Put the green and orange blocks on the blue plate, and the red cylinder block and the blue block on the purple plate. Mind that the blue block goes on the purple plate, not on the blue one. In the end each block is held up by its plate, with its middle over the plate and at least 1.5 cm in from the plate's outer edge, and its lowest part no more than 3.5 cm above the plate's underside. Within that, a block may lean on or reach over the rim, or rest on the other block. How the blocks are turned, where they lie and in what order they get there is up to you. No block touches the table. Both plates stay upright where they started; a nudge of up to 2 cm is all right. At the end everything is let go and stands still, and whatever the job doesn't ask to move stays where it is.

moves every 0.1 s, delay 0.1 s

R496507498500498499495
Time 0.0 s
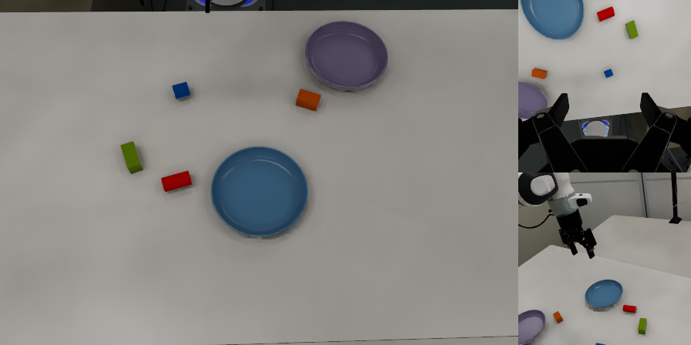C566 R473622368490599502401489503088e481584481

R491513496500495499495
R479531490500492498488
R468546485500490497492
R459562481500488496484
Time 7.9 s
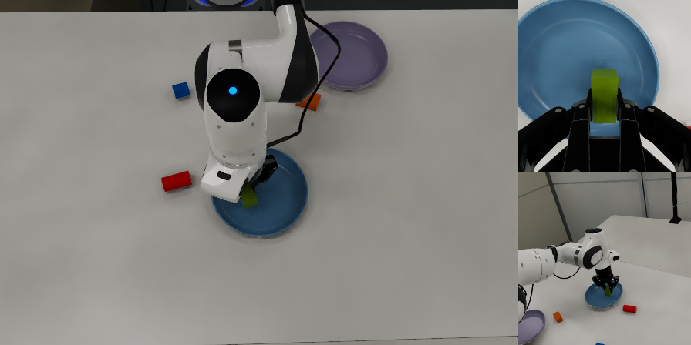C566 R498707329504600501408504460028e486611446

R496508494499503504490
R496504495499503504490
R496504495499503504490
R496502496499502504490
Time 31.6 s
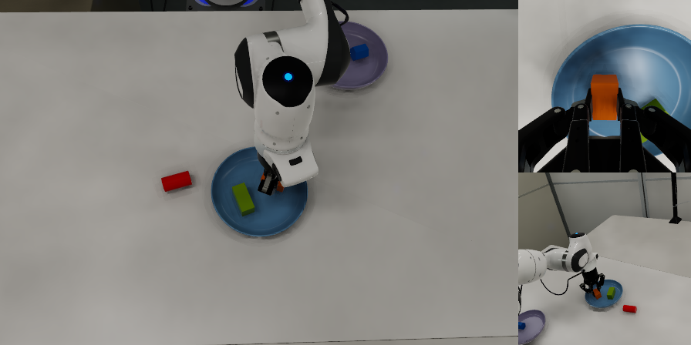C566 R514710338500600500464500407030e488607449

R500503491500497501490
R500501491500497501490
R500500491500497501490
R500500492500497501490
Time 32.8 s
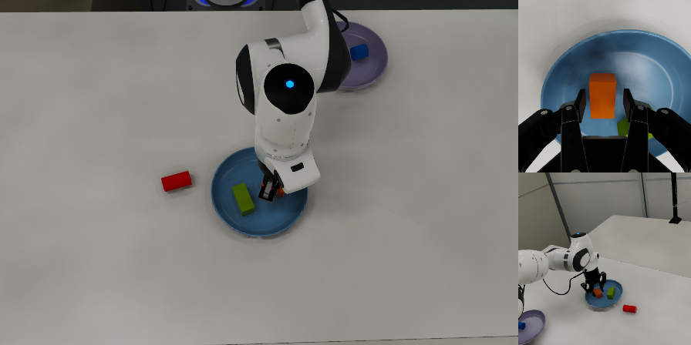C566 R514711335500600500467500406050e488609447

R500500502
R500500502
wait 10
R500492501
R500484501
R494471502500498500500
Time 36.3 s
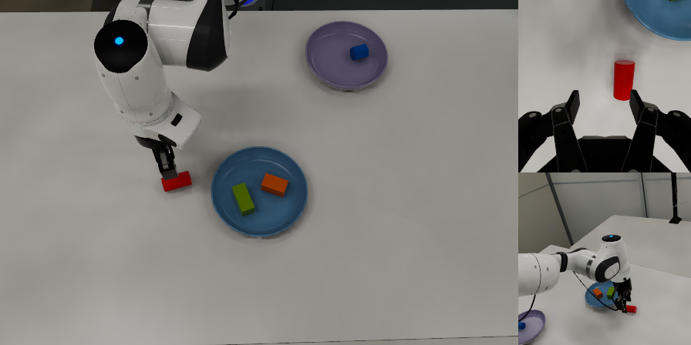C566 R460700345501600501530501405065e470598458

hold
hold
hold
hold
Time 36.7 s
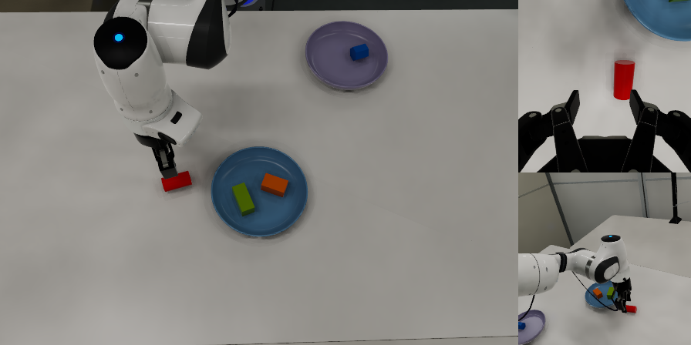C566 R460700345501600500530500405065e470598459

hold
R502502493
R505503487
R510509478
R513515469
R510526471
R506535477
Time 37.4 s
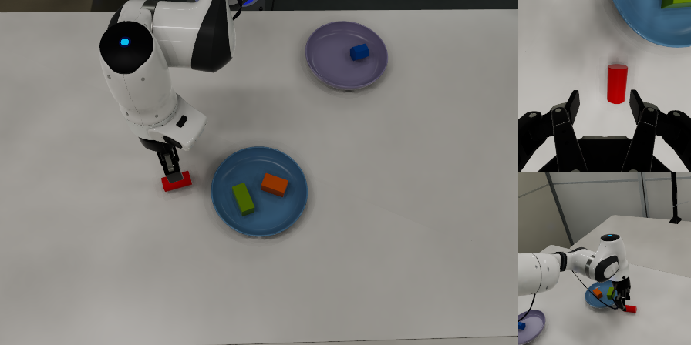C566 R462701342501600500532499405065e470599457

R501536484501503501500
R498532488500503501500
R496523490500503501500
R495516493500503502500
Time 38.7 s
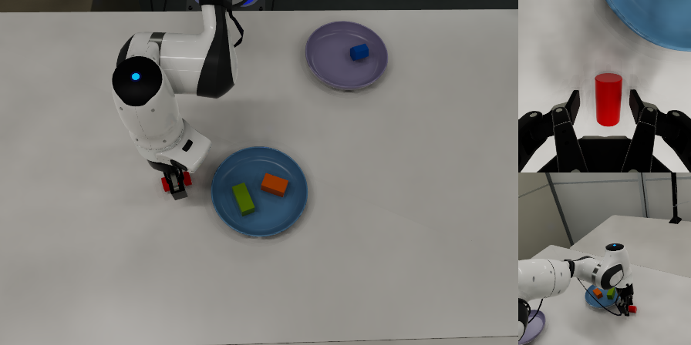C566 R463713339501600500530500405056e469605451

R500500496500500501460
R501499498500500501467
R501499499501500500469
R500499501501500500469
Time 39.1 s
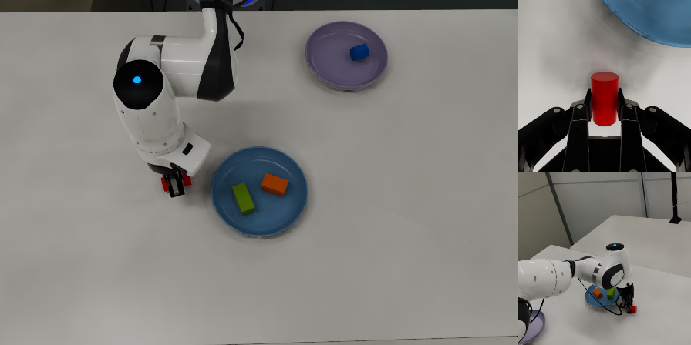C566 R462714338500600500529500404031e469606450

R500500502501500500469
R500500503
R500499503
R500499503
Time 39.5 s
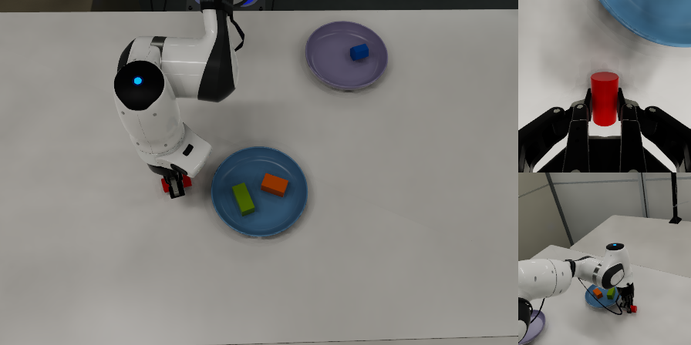C566 R462714337500600499529500404031e469606450

R500499502
hold
hold
hold
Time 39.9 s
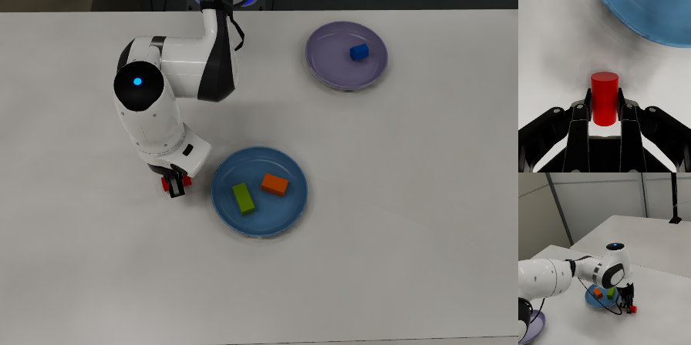C566 R462714338500600500529500404031e469606450

hold
R500492500
R500484501
R503466503
R507450507
R523443522
R538443536
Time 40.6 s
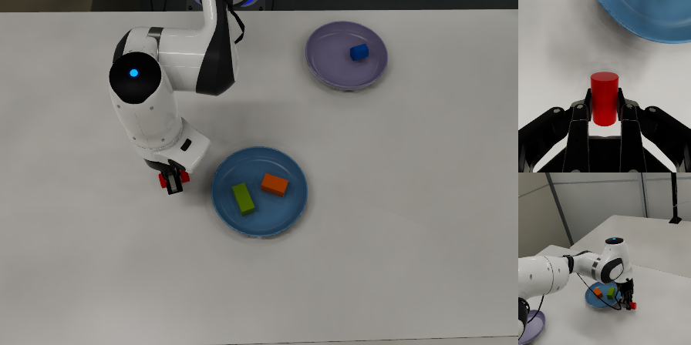C566 R462706338499600501529501404031e470604452

R555456553
R565471566
R570485575
R570494579
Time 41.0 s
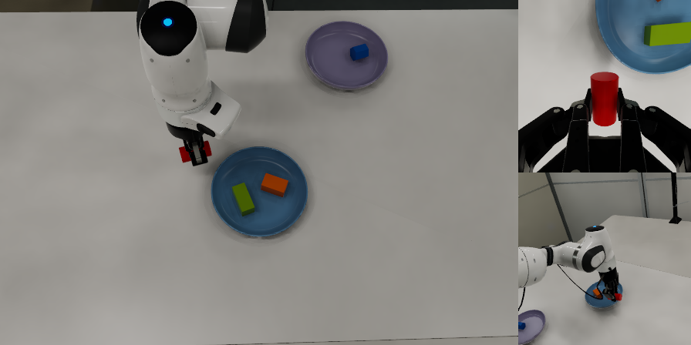C566 R477692347498600501530502405031e476594463

R568499578
R566501577497501498490
R565501575497501498490
R564501574496501498490
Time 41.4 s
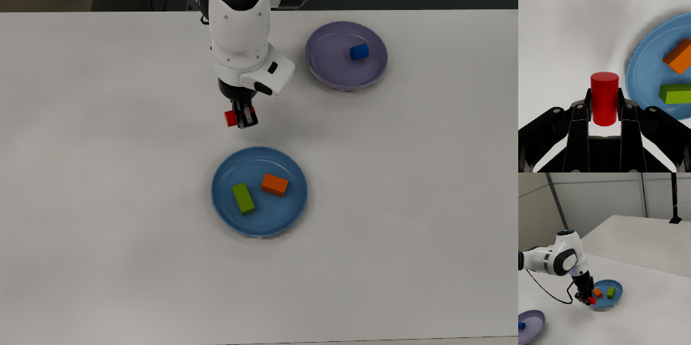C566 R498691367498600503531504405031e482586477

R563500573496502498490
R563500572496502498490
R562501571496502498490
R561502570496502498490
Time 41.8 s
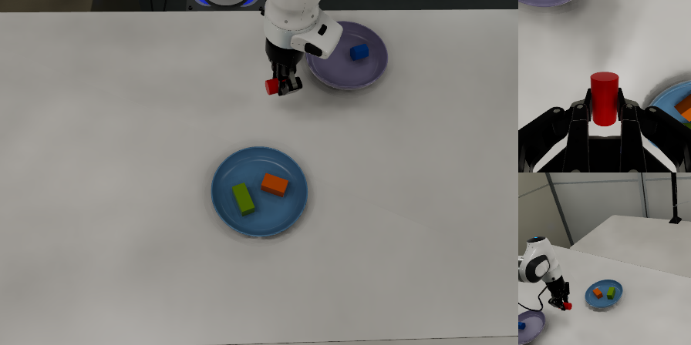C566 R519691386499600504531504405031e487581491

R560507568496502498490
R559511567496502498490
R553523560496502498490
R547534553497502498490
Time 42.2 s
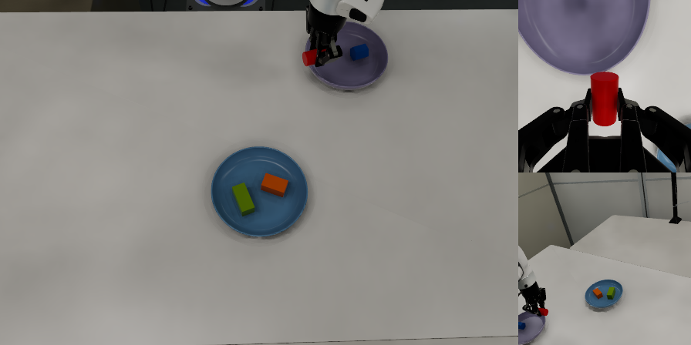C566 R539692406499600503531503405031e490580502

R530541537497502498490
R516544522497502498490
R505539509498502498490
R500533502498502498490
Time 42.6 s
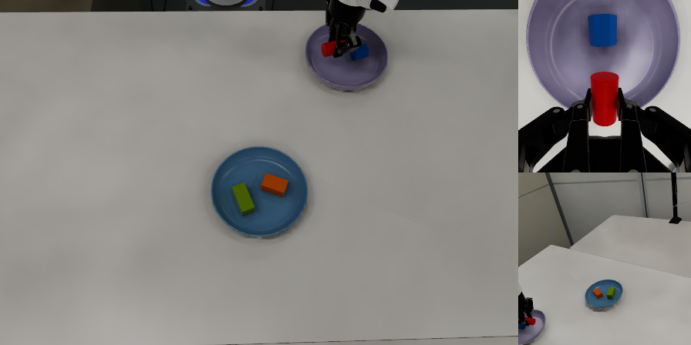C566 R549702418498600502531502405031e492580504

R499524498
R499518497
R498514497
R498512498
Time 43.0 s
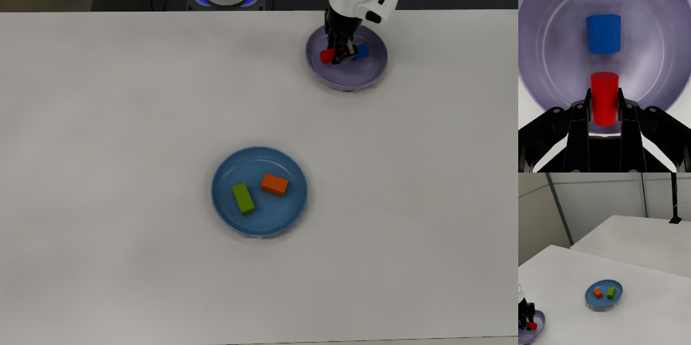C566 R550709418499600503530503405031e492580499

R497509498
R497507498
R497505498
R497504498
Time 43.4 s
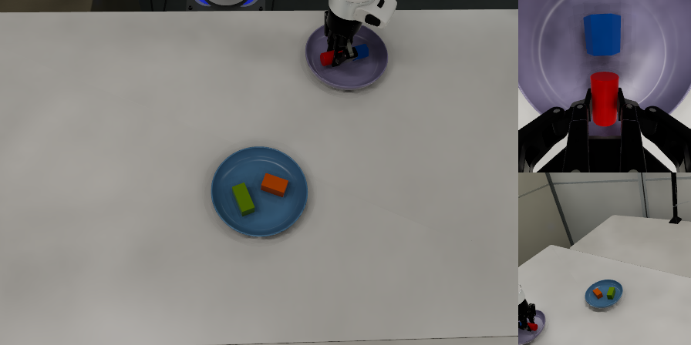C566 R550710418499600503530503405031e492581498

R497504498
R497504498
R497504499498500500520
R497503500499500500520
R498501500499500500520
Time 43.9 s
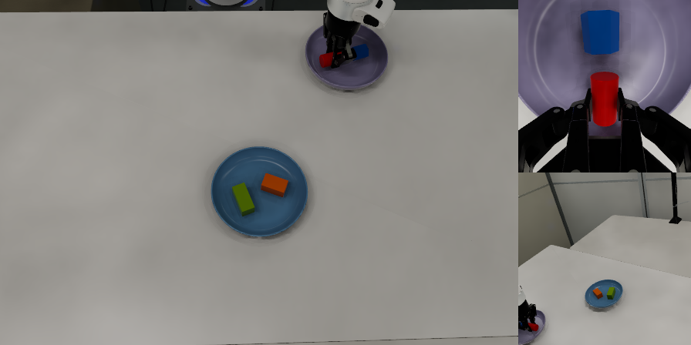C566 R550711417500600501530501404034e492581498

R499499500499500500514
hold
R500498501
R499498501
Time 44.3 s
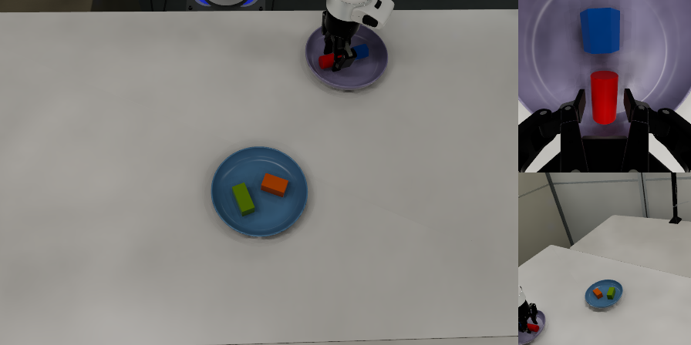C566 R550712417500600500530500404051e492581498

R499498500
R499498500
hold
hold
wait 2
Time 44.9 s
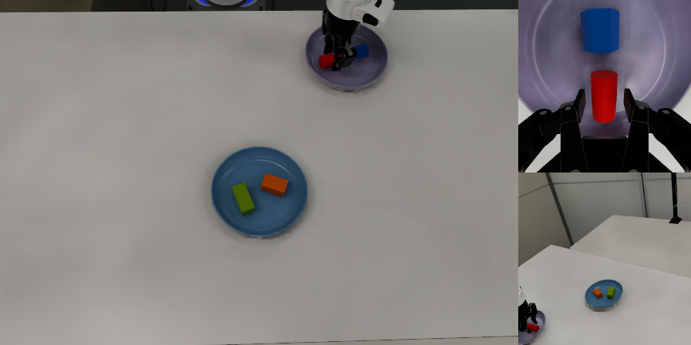C566 R549711417500600499530500404051e492580499

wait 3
R500491501
R500481501
R501457506501500500509
R503435511501500500509
R510424527502500499536
R516421543502498498528
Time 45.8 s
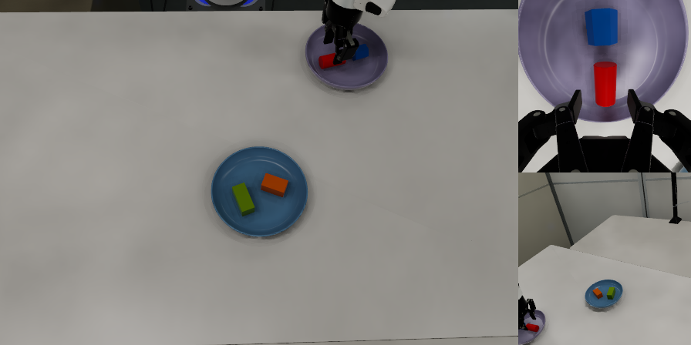C566 R549701418498600499528499404060e492580507

R516439546502497497527
R514456543502497497514
R508476529502498497500
R504491517503499497500
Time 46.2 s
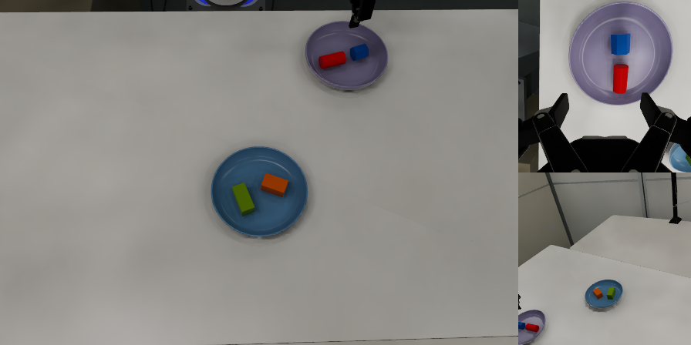C566 R553683429497600497529498404088e489580523

R502499510504499497500
R503502507505499497500
R505501506505499496500
R506500505504499496500
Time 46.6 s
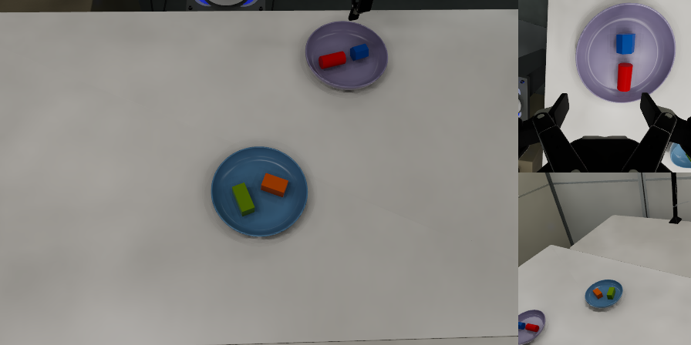C566 R552682431497600497529498404088e488581527

R506499504504498497500
R504500503503498498500
R504500502
R503500500
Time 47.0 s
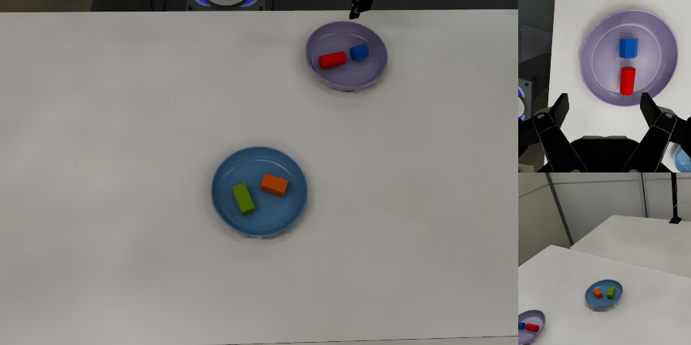C566 R553682432500600500529500404088e487581527

R502499499
R502499498
R502498498
R501499499
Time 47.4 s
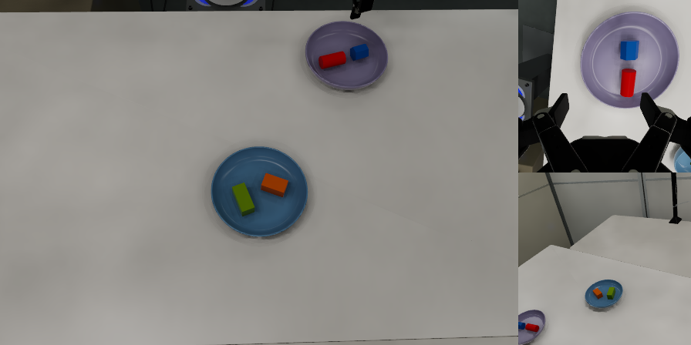C566 R553682432500600500530500405088e487581526

hold
hold
hold
hold
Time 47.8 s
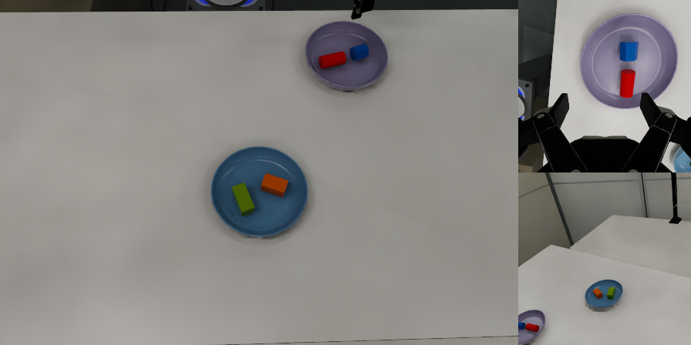C566 R554682432500600501530501405088e487581526

hold
hold
hold
hold
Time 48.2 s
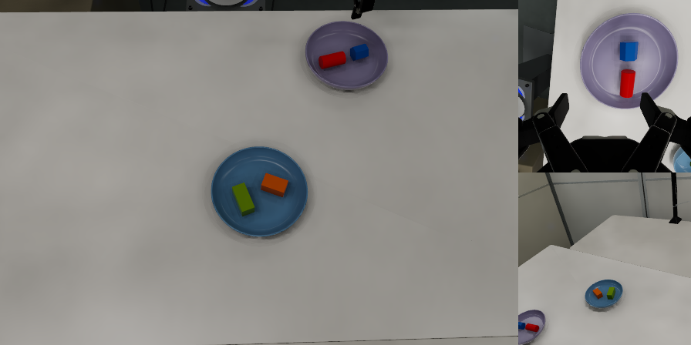C566 R554682432500600501530501405088e487581526

hold
hold
hold
hold
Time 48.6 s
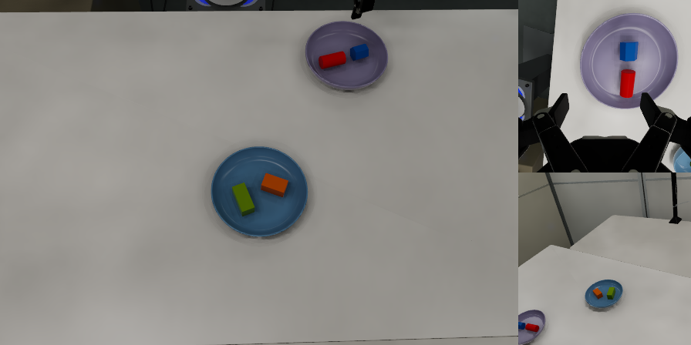C566 R554682432500600501530501405088e487581526

hold
hold
hold
hold
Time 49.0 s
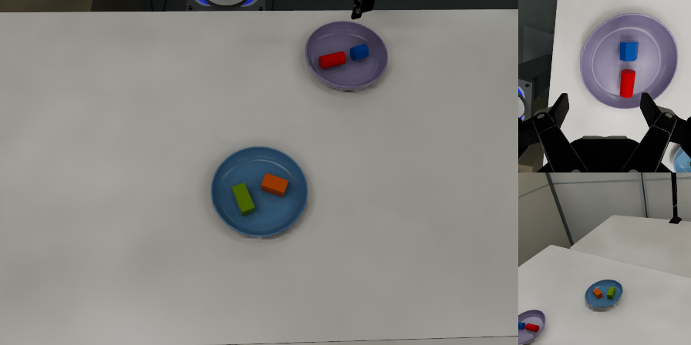C566 R554682432500600501530501405088e487581526

done
